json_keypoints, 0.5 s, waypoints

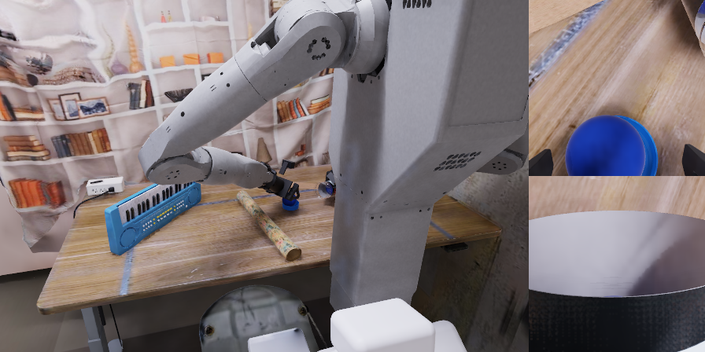R 502 -112 41, 33 42 -85, 78 38 49, 65. L 480 77 65, 41 -66 -63, -85 -53 -1, 77. Camera -706 495 678, 89 -24 -40, -26 -97 0
{"right": {"points": [462.1, -161.8, 142.5, 468.4, -127.7, 20.0, 535.0, -95.6, 61.8]}, "left": {"points": [430.7, 156.1, 140.9, 439.1, 51.6, 65.1, 521.3, 102.7, 65.6]}}

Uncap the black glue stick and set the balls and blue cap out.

{"right": {"points": [462.2, -161.8, 142.7, 474.4, -124.9, 23.9, 529.3, -98.5, 58.3]}, "left": {"points": [376.3, 150.9, 143.8, 395.9, 53.3, 67.4, 457.5, 92.6, 68.0]}}
